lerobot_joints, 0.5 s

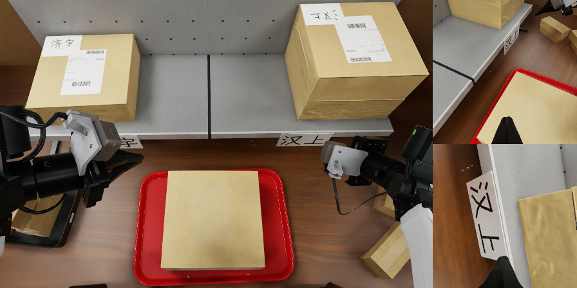R joints -23 70 53 -31 -36 -97, 335 -277 225, 71 35 -61, 69 -18 71, 0. L joints 6 63 75 -66 54 46, 240 134 356, 42 -78 -47, -87 -49 3, 0. Camera 51 0 784, 46 -1 -89, 1 -100 1
{"right_j1.pos": -22.8, "right_j2.pos": 69.7, "right_j3.pos": 52.9, "right_j4.pos": -31.1, "right_j5.pos": -36.0, "right_j6.pos": -97.5, "right_grip.pos": 0, "left_j1.pos": 6.2, "left_j2.pos": 63.0, "left_j3.pos": 75.3, "left_j4.pos": -65.6, "left_j5.pos": 53.7, "left_j6.pos": 45.9, "left_grip.pos": 0}

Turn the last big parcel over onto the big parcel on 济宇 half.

{"right_j1.pos": -14.8, "right_j2.pos": 91.3, "right_j3.pos": 39.6, "right_j4.pos": -24.2, "right_j5.pos": -54.5, "right_j6.pos": -86.0, "right_grip.pos": 0, "left_j1.pos": 11.2, "left_j2.pos": 75.4, "left_j3.pos": 46.9, "left_j4.pos": -43.7, "left_j5.pos": 57.6, "left_j6.pos": 70.1, "left_grip.pos": 0}
